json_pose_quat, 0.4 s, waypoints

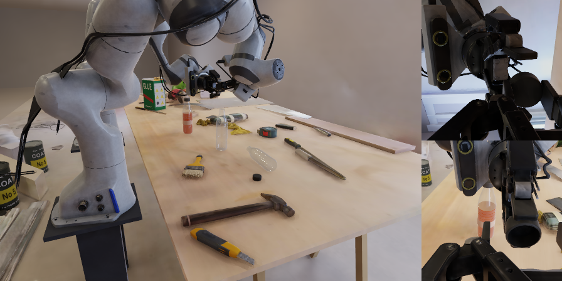R 513 18 293, -14 95 -28, 99 16 6, 65. L 510 32 292, 16 -99 -3, 6 4 -100, 33. Camera 33 -1018 450, 35 87 -34, 93 -37 0
{"right": {"position": [0.513, 0.018, 0.293], "rotation": [0.441, -0.505, -0.620, -0.407], "gripper": 0.065}, "left": {"position": [0.510, 0.032, 0.292], "rotation": [0.077, -0.033, 0.717, -0.692], "gripper": 0.033}}

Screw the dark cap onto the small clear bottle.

{"right": {"position": [0.518, -0.012, 0.297], "rotation": [0.418, -0.466, -0.652, -0.428]}, "left": {"position": [0.509, 0.051, 0.296], "rotation": [0.061, -0.051, 0.733, -0.675], "gripper": 0.000}}
